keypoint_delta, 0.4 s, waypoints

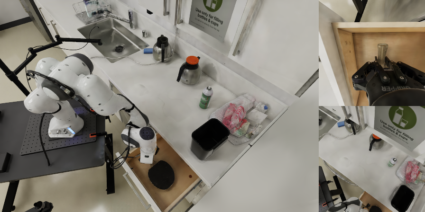R -61 1073 406, -2 100 2, 78 0 63, 32. Camera 980, 0 79 61, 100 0 0

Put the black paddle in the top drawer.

R511548496529501517479500477
